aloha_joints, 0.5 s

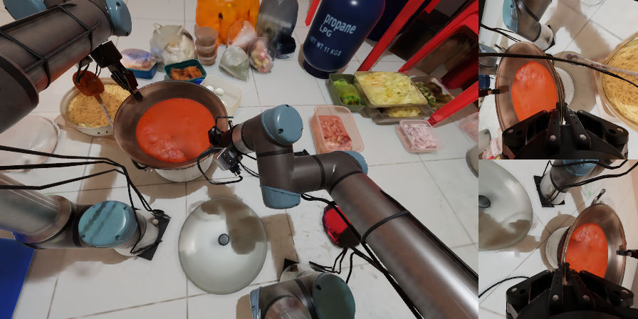R joints 118 -102 126 -138 -69 51, 295 118 241, 16 50 -85, 27 81 52, 9. L joints 107 -85 99 -84 -116 40, 404 448 240, -16 -50 -85, 26 81 -53, 11. Camera 2 14 773, 47 3 -88, 29 -95 12
[1.870, -1.485, 1.731, -1.472, -2.019, 0.695, 0.12, 2.067, -1.781, 2.201, -2.407, -1.201, 0.895, 0.10]

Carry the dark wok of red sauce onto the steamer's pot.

[1.870, -1.465, 1.801, -1.563, -2.019, 0.694, 0.00, 2.067, -1.735, 2.267, -2.523, -1.200, 0.897, 0.00]
